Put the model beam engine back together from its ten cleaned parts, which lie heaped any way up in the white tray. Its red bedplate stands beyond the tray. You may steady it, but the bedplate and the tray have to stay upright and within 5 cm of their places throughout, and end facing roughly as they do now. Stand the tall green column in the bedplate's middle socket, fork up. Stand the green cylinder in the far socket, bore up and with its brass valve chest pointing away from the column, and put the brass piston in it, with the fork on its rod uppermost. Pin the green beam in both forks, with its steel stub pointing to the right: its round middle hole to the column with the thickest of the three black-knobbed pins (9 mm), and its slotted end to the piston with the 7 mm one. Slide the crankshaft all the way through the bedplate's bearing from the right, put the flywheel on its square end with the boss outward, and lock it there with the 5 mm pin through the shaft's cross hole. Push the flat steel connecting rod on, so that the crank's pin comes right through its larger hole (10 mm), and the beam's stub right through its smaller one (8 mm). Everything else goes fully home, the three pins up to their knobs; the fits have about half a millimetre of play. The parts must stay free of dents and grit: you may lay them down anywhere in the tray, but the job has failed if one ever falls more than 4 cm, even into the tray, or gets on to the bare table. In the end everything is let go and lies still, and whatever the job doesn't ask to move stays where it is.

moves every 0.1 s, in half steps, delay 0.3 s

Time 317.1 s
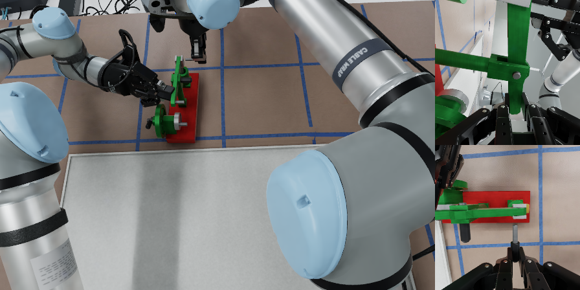C566 R483666382503600500502500600012 L468661354593494464501402520020

R499506506
R499508506
R496508505
R496508505
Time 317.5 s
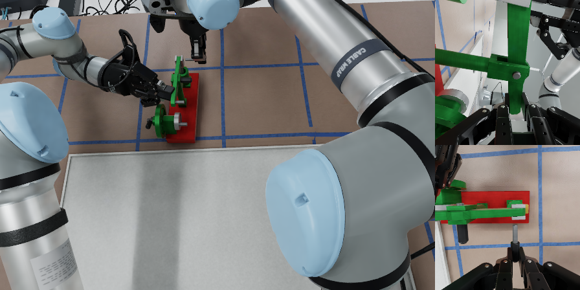C566 R483666383503600500502500600012 L468661354593494464501402520020

R496506505
R498506504
R499506506502498499490
R498506504
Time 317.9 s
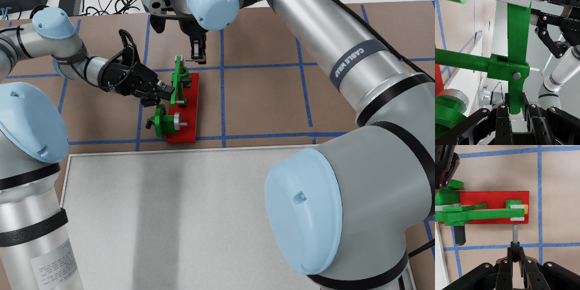C566 R483667384503600500502500600012 L468661354593494464501402520020

R498504504
R494502502
R491500501
R491500501
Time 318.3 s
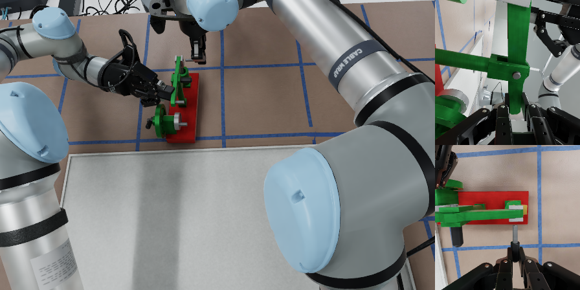C566 R483668384503600500502500600012 L468661354593494464501402520020

R493500500
R493500500
R493500500
R493500500
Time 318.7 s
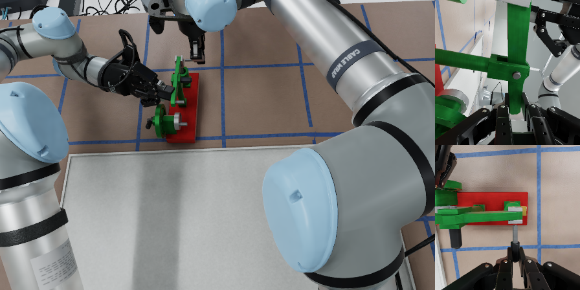C566 R482668384503600500502500600012 L468661354593494464501402520020

R494500499
R496500498
R497500500
hold
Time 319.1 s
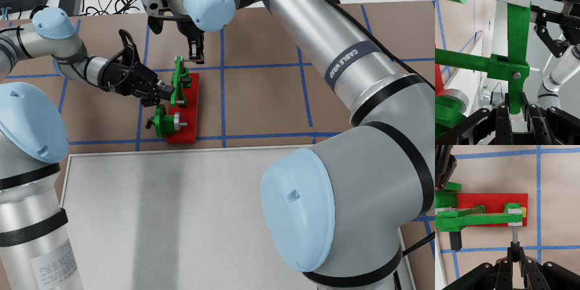C566 R481668384503600500502500600012 L468661354593494464501402520020

hold
R497502500
hold
R499500498
hold
R498498501
hold
R498498501
R497500500
R494500499
R494500499
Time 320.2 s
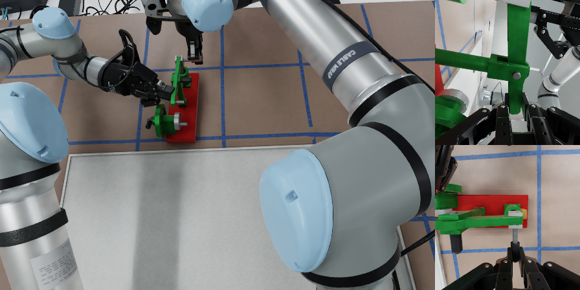C566 R481668384503600500502500600012 L468661354593494464501402520020

R494500499
R496500501
R497500500
hold
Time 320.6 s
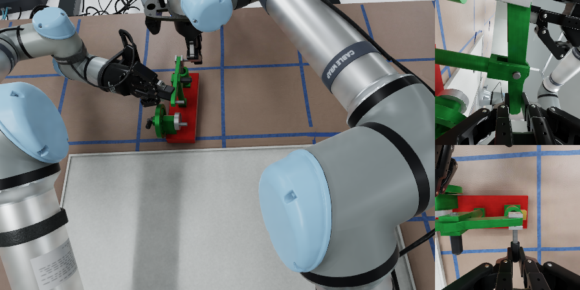C566 R480668384503600500502500600012 L468661354593494464501402520020

R498500501
hold
R498502501
R500502500
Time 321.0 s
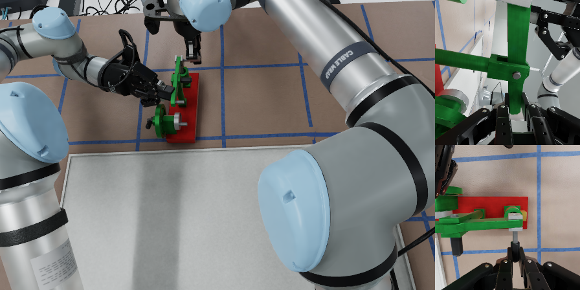C566 R480668384503600500502500600012 L468661354593494464501402520020

R499502498
hold
R499500498
R497500500
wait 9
R497500500
R496500501
R493500500
R493500500
R493500500
R493500500
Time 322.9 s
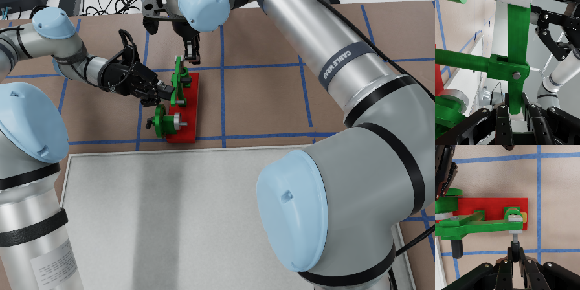C566 R479668384503600500502500600012 L468661354593494464501402520020

R493500500
R493500500
R494500499
R494500499
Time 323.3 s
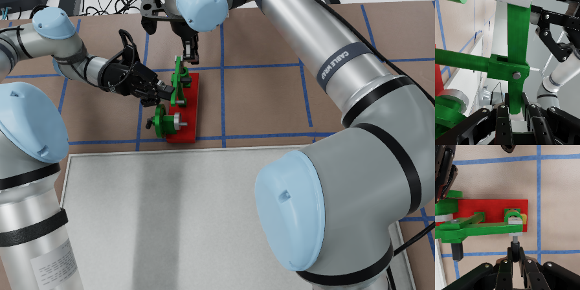C566 R478668384503600500502500600012 L468661354593494464501402520020

R496500501
R497498500
R497500500
R498500501
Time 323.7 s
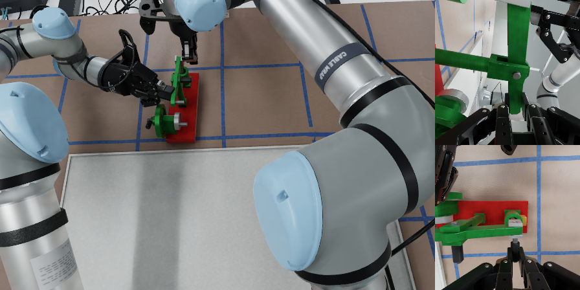C566 R477668384503600500502500600012 L468661354593494464501402520020

R498502501
R498504501
R500502500
R499500498
hold
R500500500
R498500501
hold
R496500501
R496500501
R494500499
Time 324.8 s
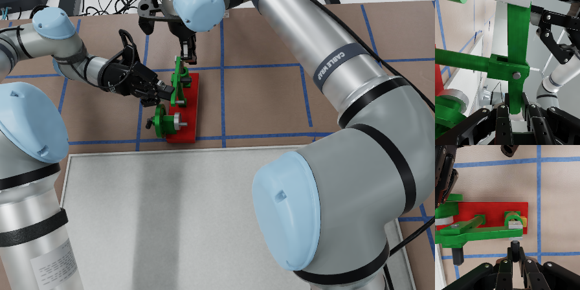C566 R476668384503600500502500600012 L468661354593494464501402520020

R493500500
R493500500
R493500500
R493500500
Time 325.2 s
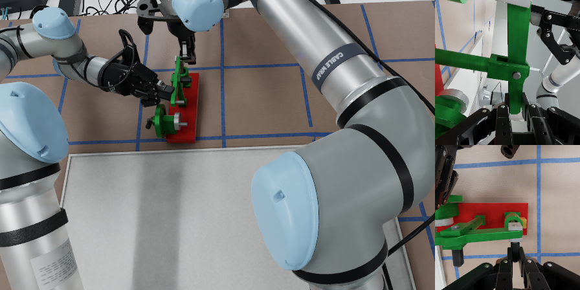C566 R476668384503600500502500600012 L468661354593494464501402520020

R494500499
R496500501
hold
hold
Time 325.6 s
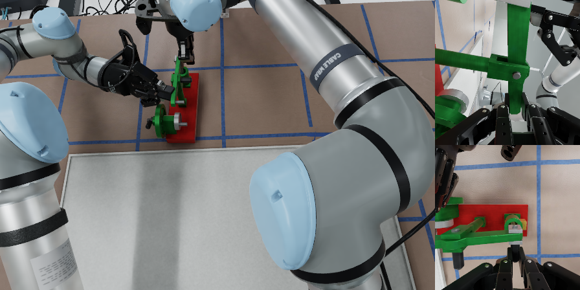C566 R475668384503600500502500600012 L468661354593494464501402520020

hold
hold
hold
R500500500500500500514 L500500500500500500514
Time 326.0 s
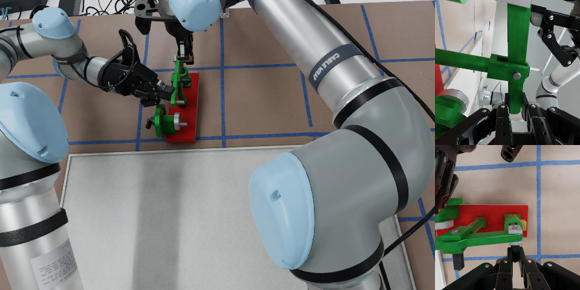C566 R475668384503600500502500600012 L468661354593494464501402520020

R500500500500500500514 L500500500500500500514
R500500500500500500514 L500500500500500500514
R500502500500500500514 L500500500500500500514
R500502500500500500511 L500500500500500500510
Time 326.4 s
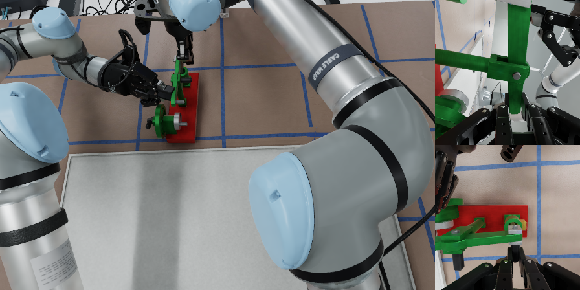C566 R475668384503600500502500600012 L468661354593494464501402520020

hold
hold
hold
hold
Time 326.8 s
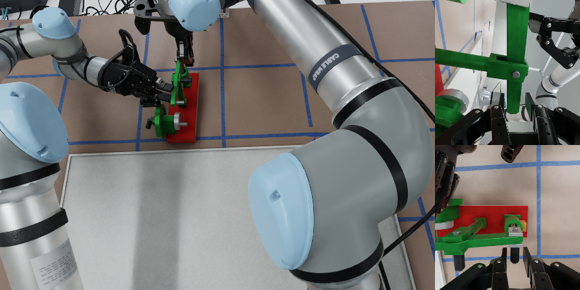C566 R474668384503600500502500600026 L468661354593493464501402520033

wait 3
R500490500 L492502503
R500482500 L486502505
R500470500 L479500508
R498462501 L474498512
R498458501 L471496511
R498456501 L471496511
R497460500 L473496510
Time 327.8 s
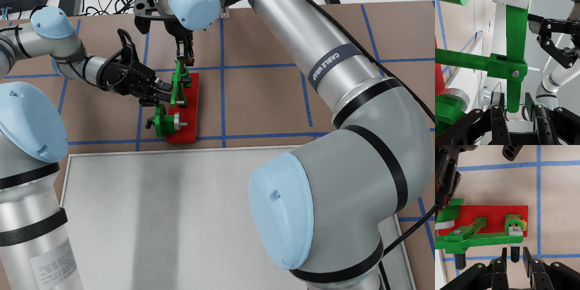C566 R475666384504600500502500600026 L466661354593494464501402519033

R497468500 L480498507
R497446500 L473480510
R497420500 L463460514
R497428500 L469462512
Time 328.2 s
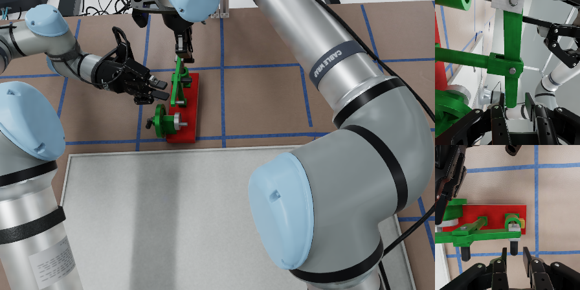C566 R475662384503600500502500600026 L463660356593494464501402519033

R497442500 L475470510
R499464498 L485480506
R499480498 L492488503
R499490498 L496492501
